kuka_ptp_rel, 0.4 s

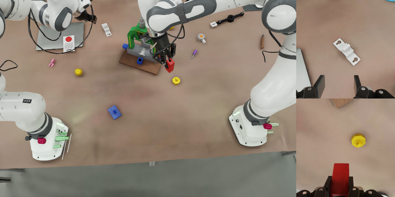R joints 15 24 43 -107 -5 96 23, 258 -119 191, -40 -31 -86, 59 -81 1, 29. L joints -4 10 -16 -134 13 173 -10, 590 300 188, 44 -19 -88, -37 -93 1, 50. Camera -315 14 1057, 41 -2 -91, -6 -100 -1

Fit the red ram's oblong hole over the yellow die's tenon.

R: PTP_REL {A1 -7.31, A2 -6.84, A3 -3.82, A4 -16.34, A5 12.71, A6 15.94, A7 8.18}
R: GRIP(0.0)
L: PTP_REL {A1 -0.08, A2 0.03, A3 0.06, A4 0.05, A5 -0.03, A6 0.00, A7 0.03}
L: GRIP(50.1)
